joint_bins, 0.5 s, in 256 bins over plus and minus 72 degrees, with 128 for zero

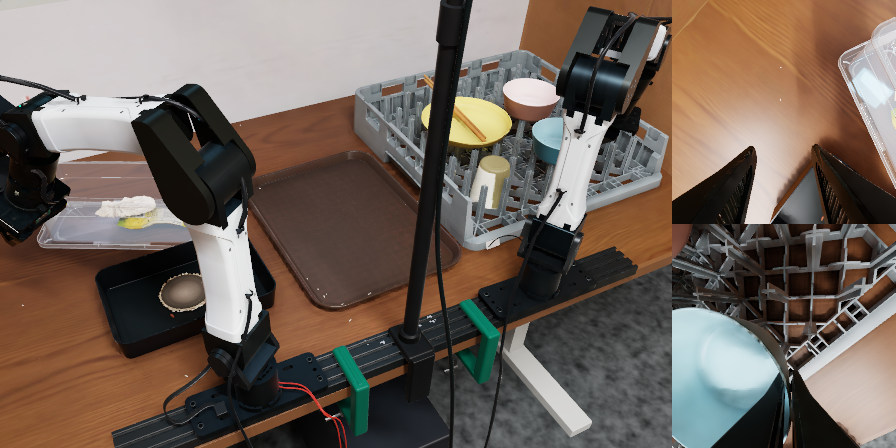R joints -58 92 70 -59 -13 -13, 193 -507 130, 28 -3 -96, -68 -71 -18, 5. L joints 38 91 78 -49 -1 -3, 309 497 187, 37 32 -87, 66 -75 0, 42. Camera -550 377 811, 69 -32 -64, -42 -91 0

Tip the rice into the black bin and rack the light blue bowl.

128 128 128 128 128 128 0 128 128 128 128 128 128 112
